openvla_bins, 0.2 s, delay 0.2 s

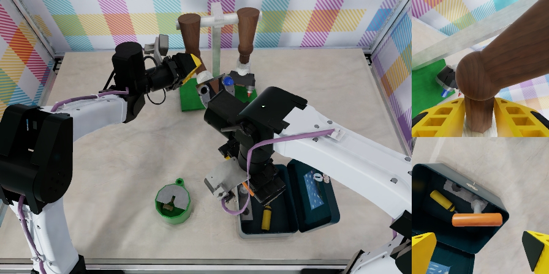R 93 87 588, 3 49 87, -56 -71 42, 93. L -30 -189 706, 84 -38 37, 31 -22 -93, 30. Camera 701, -2 -49 -87

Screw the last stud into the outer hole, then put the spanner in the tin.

127 130 130 128 128 129 255 128 128 128 128 128 128 0
